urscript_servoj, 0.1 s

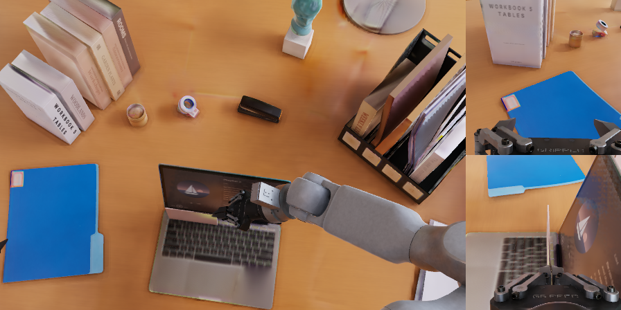R joints -151 -39 78 107 59 -5 -25, 378 -57 107, 3 69 -72, 100 -6 -1, 2. L joints 112 -69 -90 -114 -13 29 69, 291 452 152, 73 -32 -60, -38 -92 3, 102. Camera 58 -128 1302, 37 3 -93, 8 -100 0
servoj([-2.6305, -0.6748, 1.3634, 1.8697, 1.0266, -0.0899, -0.4377]) # right
rq_move(249) # right
servoj([1.9543, -1.1988, -1.5674, -1.9970, -0.2303, 0.5075, 1.1957]) # left
rq_move(0) # left

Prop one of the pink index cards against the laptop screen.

servoj([-2.6376, -0.6847, 1.3648, 1.8526, 1.0293, -0.0827, -0.4414]) # right
rq_move(255) # right
